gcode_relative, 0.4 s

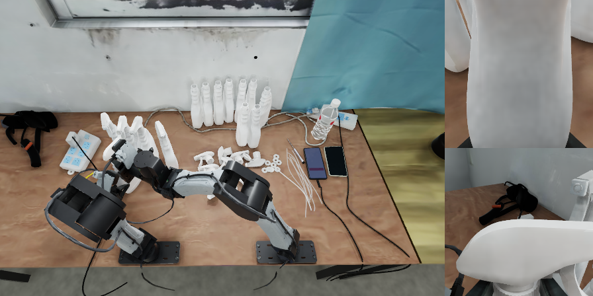R 262 338 213, 48 87 -10, 88 -48 2, 30. L 232 359 64, 78 -36 -52, -43 -90 -1, 37. Camera -153 -7 899, 55 -1 -84, -1 -100 1

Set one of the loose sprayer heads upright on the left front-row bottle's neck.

T1 G91 G1 X1.9 Y1.8 Z-8.3 A5.5 B-3.2 C-0.3 S0.0
T2 G91 G1 X-0.3 Y-0.2 Z0.1 A-0.1 B-0.4 C-0.4 S26.3
